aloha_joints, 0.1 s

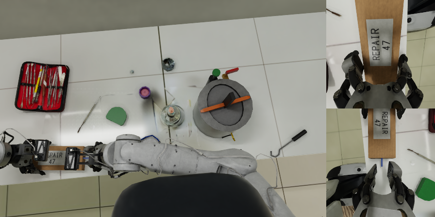R joints -42 -93 13 -82 -52 -7 55, 283 260 53, 7 67 -74, 99 -10 1, 31. L joints 49 -12 -27 -80 107 -57 39, 301 428 24, -5 -47 -88, -99 10 0, 98. Camera 188 6 993, 26 -3 -97, -10 -100 0
[0.864, -0.212, -0.475, -1.399, 1.866, -0.999, 0.681, 0.81, -0.736, -1.621, 0.226, -1.435, -0.911, -0.114, 0.960, 0.26]

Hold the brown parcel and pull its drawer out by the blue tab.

[0.863, -0.212, -0.475, -1.400, 1.865, -0.998, 0.681, 0.75, -0.743, -1.632, 0.216, -1.397, -0.920, -0.122, 0.936, 0.25]
